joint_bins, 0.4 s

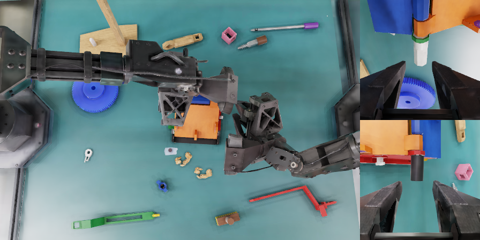R joints 24 8 42 -68 55 63, 24 -107 92, 65 46 -61, 70 -4 71, 32. L joints 4 26 -2 9 81 5, 60 53 99, 12 24 -96, -99 6 -11, 26. Camera -156 -7 792, 22 4 -97, 0 -100 -5

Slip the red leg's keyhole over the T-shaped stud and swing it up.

128 128 128 128 128 128 112 128 128 128 128 128 128 90
